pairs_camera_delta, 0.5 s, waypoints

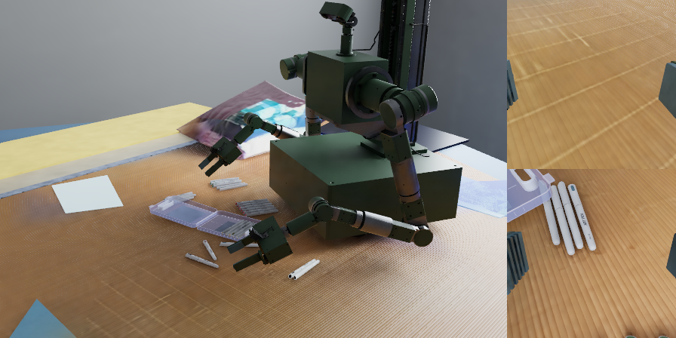R -195 1 2264, -73 68 -7, -37 -31 88, 86. L -51 251 1583, -89 45 -3, -22 -39 89, 86. Camera 876, 0 -94 -34

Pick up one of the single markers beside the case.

R: position x=+0 y=+0 z=+0 rotation rx=+0.0 ry=+0.1 rz=+0.0 | L: position x=-107 y=-30 z=+128 rotation rx=+0.1 ry=+32.7 rz=-7.2
